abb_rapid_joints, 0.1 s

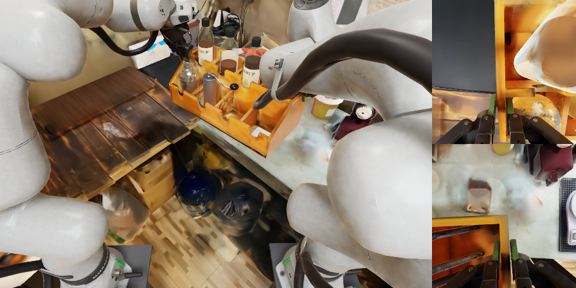R joints -19 -34 23 -152 -5 137 49, 439 -316 192, 30 -26 -92, -66 -75 0, 12. L joints -7 16 -10 -100 -7 133 30, 674 79 189, 25 -22 -94, -65 -76 0, 12. Camera -202 -32 683, 66 -1 -75, -1 -100 0
T_ROB_R: MoveAbsJ [-19.1,-33.9,23.2,-151.6,-4.6,136.7,48.8], vmax, fine, tool0;
T_ROB_R: g_MoveTo 12.3;
T_ROB_L: MoveAbsJ [-7.3,15.7,-10.5,-100.0,-7.1,133.5,30.2], vmax, fine, tool0;
T_ROB_L: g_MoveTo 12.1;

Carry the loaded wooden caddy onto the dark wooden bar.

T_ROB_R: MoveAbsJ [-18.1,-31.1,23.1,-149.6,-4.7,138.3,46.0], vmax, fine, tool0;
T_ROB_R: g_MoveTo 0.1;
T_ROB_L: MoveAbsJ [-6.1,10.8,-9.3,-106.7,-7.9,135.7,28.5], vmax, fine, tool0;
T_ROB_L: g_MoveTo 0.2;
